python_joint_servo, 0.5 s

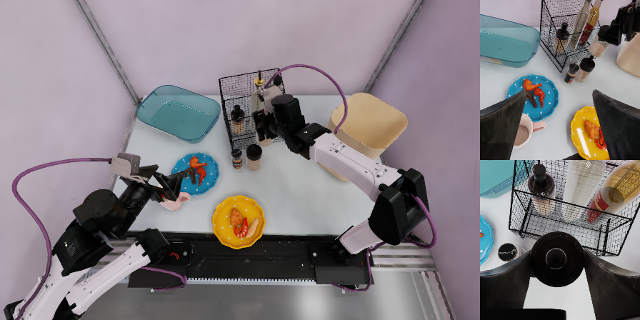R joints 35 90 74 -14 9 1, 390 -57 226, 79 37 -49, 45 -89 6, 62. L joints -46 16 46 -37 -25 -15, 167 224 310, 93 -36 -10, -33 -92 19, 86. Camera -124 8 849, 51 3 -86, 1 -100 -3
right.servo_j([0.613, 1.579, 1.288, -0.245, 0.163, 0.017])
right.gripper.move(0.062)
left.servo_j([-0.797, 0.284, 0.800, -0.651, -0.436, -0.258])
left.gripper.move(0.086)

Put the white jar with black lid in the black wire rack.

right.servo_j([0.605, 1.676, 1.317, -0.024, 0.209, 0.031])
right.gripper.move(0.021)
